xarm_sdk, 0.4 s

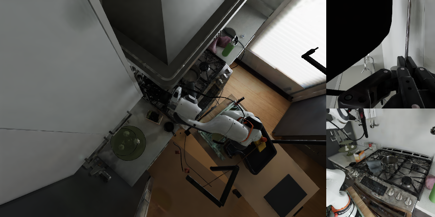R 535 467 629, 93 38 0, -37 92 13, 7. Camera 247 560 1503, 14 -11 -98, -62 -78 0
arm.set_servo_cartesian([535.4, 466.7, 629.4, 89.5, 82.3, 111.7])
arm.set_gripper_position(65)

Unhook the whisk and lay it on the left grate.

arm.set_servo_cartesian([536.8, 452.9, 642.4, 85.8, 78.8, 108.2])
arm.set_gripper_position(0)
